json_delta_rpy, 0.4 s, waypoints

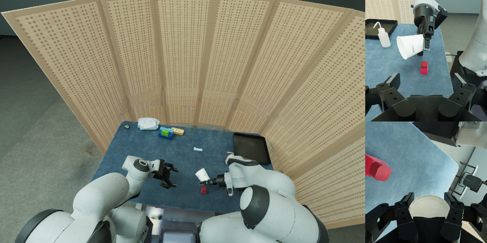R 260 -163 148, 0 86 -51, -38 47 80, 51. L 251 9 217, -1 -87 -50, -100 0 2, 85. Camera -104 -22 1148, 66 2 -75, 7 -100 3

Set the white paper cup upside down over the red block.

{"right": {"position": {"x": -5.5, "y": 0.3, "z": -1.3}, "rotation": {"roll": -15.5, "pitch": 45.4, "yaw": -36.2}}, "left": {"position": {"x": 0.9, "y": 1.5, "z": 3.8}, "rotation": {"roll": -0.1, "pitch": -1.1, "yaw": 0.8}, "grip": 0.99}}
